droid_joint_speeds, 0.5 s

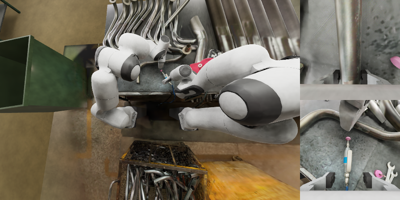R joints 8 1 10 -167 -36 186 66, 335 -122 118, 25 14 -96, 56 -83 2, 55. L joints -24 43 -7 -103 18 139 87, 547 -13 31, -1 14 -99, -100 -6 0, 39. Camera 35 -9 865, 12 10 -99, 2 -100 -10

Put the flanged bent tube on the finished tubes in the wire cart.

[0.00, 0.00, 0.00, 0.00, 0.00, 0.00, 0.00, 0.29, 0.05, -0.32, -0.05, -0.12, -0.05, -0.20, 0.06, 0.66]
